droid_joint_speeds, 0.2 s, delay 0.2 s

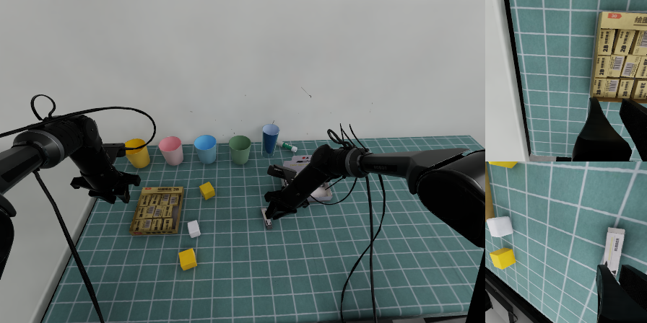R joints 21 120 -72 45 50 -22, 323 -48 40, -13 51 -85, 16 -83 -53, 17. L joints 8 100 -74 1 66 5, 336 352 122, 1 1 -100, 4 -100 -1, 28. Camera 25 49 603, 66 -3 -75, -3 -100 1

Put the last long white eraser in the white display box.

[0.39, 0.05, -0.36, -1.01, 0.22, 1.14, 0.84, 0.00, 0.00, 0.00, 0.00, 0.00, 0.00, 0.72]
